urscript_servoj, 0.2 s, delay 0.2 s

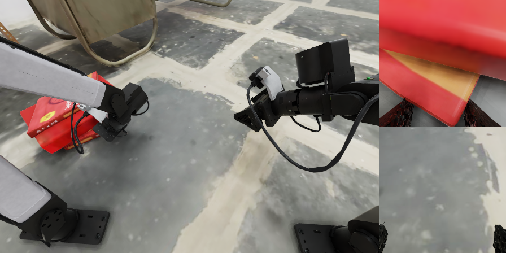R joints 24 76 43 -12 -20 -17, 304 -131 127, 47 58 -67, 76 -65 -2, 93. L joints -23 101 47 -34 -42 -88, 293 331 15, 27 60 -75, 91 -41 0, 47. Camera -17 7 462, 60 6 -80, 6 -100 -3
servoj([0.4271, 1.3203, 0.7432, -0.2020, -0.3456, -0.2941]) # right
rq_move(2) # right
servoj([-0.3936, 1.7697, 0.8287, -0.6006, -0.7342, -1.5437]) # left
rq_move(129) # left

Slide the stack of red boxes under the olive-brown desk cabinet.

rq_move(0) # right
servoj([-0.2028, 1.6818, 0.7178, -0.3249, -0.7716, -1.1828]) # left
rq_move(130) # left
